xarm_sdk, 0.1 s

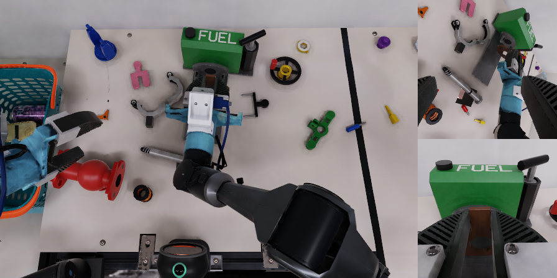R 421 -14 100, 96 -12 -24, -12 -99 2, 21. L 256 214 205, 60 -48 -64, 34 -58 75, 94. Camera 106 -15 709, 28 1 -96, 0 -100 -1
right.set_servo_cartesian([421.4, -13.7, 100.1, 175.6, -75.9, -2.6])
right.set_gripper_position(192)
left.set_servo_cartesian([256.5, 213.9, 205.5, 130.6, -10.5, 42.2])
left.set_gripper_position(850)

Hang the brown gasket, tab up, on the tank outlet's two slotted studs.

right.set_servo_cartesian([423.5, -12.5, 100.7, 179.3, -76.7, -7.7])
right.set_gripper_position(0)
left.set_servo_cartesian([256.6, 214.0, 205.5, 130.6, -10.4, 42.3])
